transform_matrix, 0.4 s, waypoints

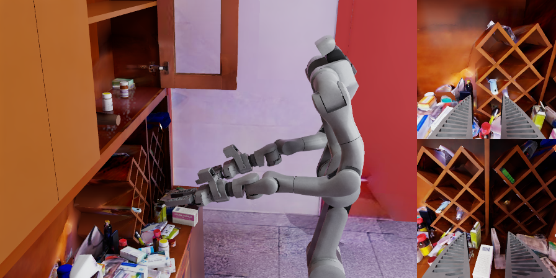R 486 -63 227, 92 1 -39, 1 -100 0, 74. L 558 203 251, 94 -12 -30, -13 -99 0, 55. Camera 175 1778 1093, 14 -93 -34, -99 -15 0
right matrix: 0.390 0.011 0.921 0.486 0.001 -1.000 0.011 -0.063 0.921 -0.004 -0.390 0.227; gripper: 0.074
left matrix: 0.303 -0.126 0.945 0.558 -0.034 -0.992 -0.121 0.203 0.952 0.005 -0.305 0.251; gripper: 0.055

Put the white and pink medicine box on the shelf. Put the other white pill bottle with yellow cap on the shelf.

right matrix: 0.423 -0.031 0.906 0.457 -0.016 -0.999 -0.027 -0.037 0.906 -0.003 -0.423 0.069; gripper: 0.080
left matrix: 0.385 -0.083 0.919 0.525 -0.030 -0.997 -0.077 0.229 0.923 0.002 -0.386 0.110; gripper: 0.051
